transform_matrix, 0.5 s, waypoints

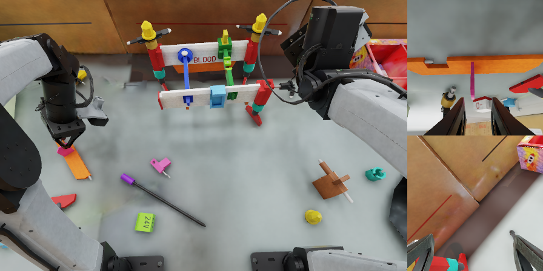R 461 -258 207, 81 -38 -45, -58 -66 -49, 81. L 308 364 73, -32 39 -86, -78 -62 1, 28. Camera 80 6 553, 43 -1 -90, -3 -100 0
right matrix: 0.107 -0.578 0.809 0.461 -0.651 -0.655 -0.383 -0.258 0.751 -0.486 -0.447 0.207; gripper: 0.081
left matrix: 0.532 -0.784 -0.321 0.308 -0.681 -0.621 0.387 0.364 -0.503 0.013 -0.864 0.073; gripper: 0.028

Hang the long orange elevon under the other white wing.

right matrix: 0.106 -0.578 0.809 0.461 -0.651 -0.655 -0.383 -0.258 0.751 -0.486 -0.446 0.206; gripper: 0.082
left matrix: 0.538 -0.783 -0.312 0.303 -0.676 -0.622 0.395 0.378 -0.503 -0.002 -0.864 0.048
